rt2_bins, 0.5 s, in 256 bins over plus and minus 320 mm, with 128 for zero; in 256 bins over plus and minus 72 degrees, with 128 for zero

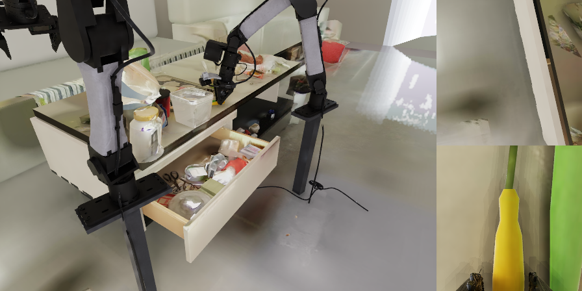R 273 -128 19, 10 23 -97, 92 -40 0, 24. L 278 451 304, 48 2 -88, 3 -100 -1, 94. Camera -516 546 458, 65 -55 -53, -65 -76 0

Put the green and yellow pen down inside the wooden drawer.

0 128 128 130 129 128 128 251 128 128 128 128 128 128 0
